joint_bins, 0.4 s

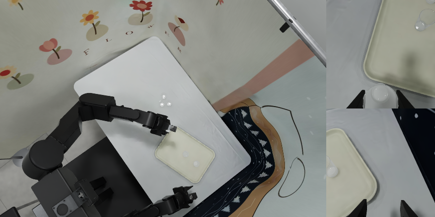R joints 3 3 -7 -117 -1 -10 64, 395 -285 90, 75 -18 -64, -26 -96 -3, 35. L joints 42 -24 -49 94 47 -7 -71, 478 36 123, 33 -44 -83, -82 -57 -2, 32. Camera 389 -47 1421, 10 14 -99, 81 -59 0

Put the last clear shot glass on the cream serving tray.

128 128 128 128 128 128 128 92 116 153 111 116 102 143 140 67
